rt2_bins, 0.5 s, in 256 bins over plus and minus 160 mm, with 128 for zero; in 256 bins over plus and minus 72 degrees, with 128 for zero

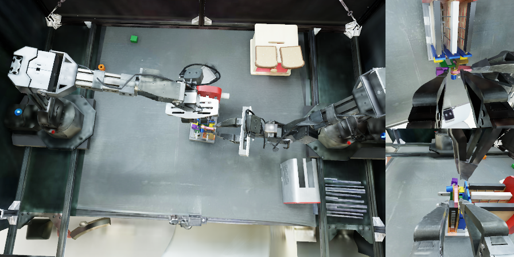R -36 -58 132, 9 97 -23, 100 -8 5, 15. L -14 -6 157, 2 -25 -97, -5 -97 25, 17. Camera -277 1 1035, 26 2 -97, 4 -100 -1

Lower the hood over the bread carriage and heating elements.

0 126 115 132 128 128 128 195 129 129 129 128 128 128 186
